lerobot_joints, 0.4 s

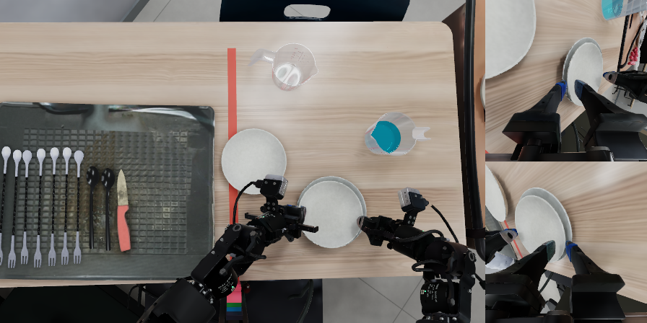R joints 3 40 -1 53 68 25 -62, 229 -288 43, 25 45 -86, -15 -86 -49, 17. L joints -17 8 46 51 -55 10 31, 251 -146 42, 24 -64 -73, -12 -76 63, 14. Camera 295 11 857, 7 -4 -100, 1 -100 4
{"right_j1.pos": 2.6, "right_j2.pos": 40.3, "right_j3.pos": -1.0, "right_j4.pos": 53.1, "right_j5.pos": 68.3, "right_j6.pos": 25.0, "right_j7.pos": -61.7, "right_grip.pos": 18, "left_j1.pos": -17.1, "left_j2.pos": 7.8, "left_j3.pos": 45.9, "left_j4.pos": 50.7, "left_j5.pos": -55.0, "left_j6.pos": 10.1, "left_j7.pos": 30.6, "left_grip.pos": 15}

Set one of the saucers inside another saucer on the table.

{"right_j1.pos": 2.8, "right_j2.pos": 40.3, "right_j3.pos": -0.9, "right_j4.pos": 53.1, "right_j5.pos": 69.1, "right_j6.pos": 25.6, "right_j7.pos": -62.1, "right_grip.pos": 17, "left_j1.pos": -17.6, "left_j2.pos": 7.7, "left_j3.pos": 45.7, "left_j4.pos": 51.1, "left_j5.pos": -55.6, "left_j6.pos": 10.2, "left_j7.pos": 30.8, "left_grip.pos": 15}
